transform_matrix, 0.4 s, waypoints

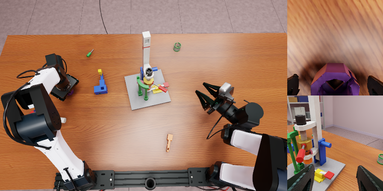R 326 -206 191, 73 68 0, 68 -73 -1, 47. L 408 405 16, 13 21 -97, 85 -52 0, 76. Camera 58 35 795, 37 -1 -93, -2 -100 1
right matrix: 0.011 0.680 0.733 0.326 -0.006 -0.733 0.680 -0.206 1.000 -0.012 -0.004 0.191; gripper: 0.047
left matrix: 0.504 0.854 0.131 0.408 0.827 -0.521 0.211 0.405 0.248 0.001 -0.969 0.016; gripper: 0.076

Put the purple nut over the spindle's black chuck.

right matrix: 0.012 0.680 0.733 0.326 -0.007 -0.733 0.680 -0.206 1.000 -0.013 -0.004 0.191; gripper: 0.046
left matrix: 0.503 0.855 0.130 0.408 0.828 -0.519 0.212 0.404 0.248 0.001 -0.969 0.016; gripper: 0.033
